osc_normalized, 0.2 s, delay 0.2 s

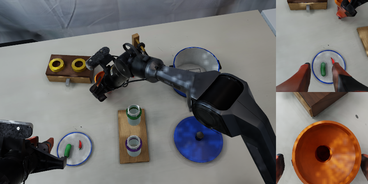R 450 40 50, 34 29 -90, 60 -80 -3, 99. L 231 217 186, 65 -23 -72, -33 -94 0, 27. Camera -9 39 743, 50 -11 -86, -21 -98 0

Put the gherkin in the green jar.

[-0.023, -0.022, 0.066, 0.000, 0.000, 0.000, -1.00, 0.038, -0.017, -0.098, 0.061, 0.190, 0.006, 0.48]
